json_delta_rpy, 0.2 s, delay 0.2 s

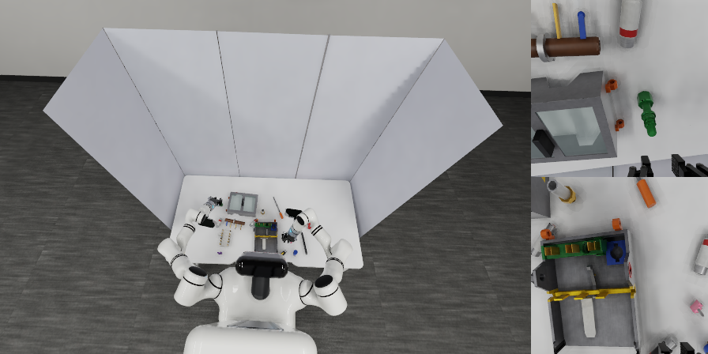R 299 -130 109, -9 18 -98, 0 -98 -18, 18. L 528 309 123, 64 -9 -76, 14 99 0, 28. Camera -82 -11 1504, 50 2 -87, 6 -100 1

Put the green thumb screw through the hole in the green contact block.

{"left": {"position": {"x": 0.0, "y": 2.3, "z": -21.0}, "rotation": {"roll": 0.0, "pitch": 0.0, "yaw": -3.6}, "grip": 0.47}}
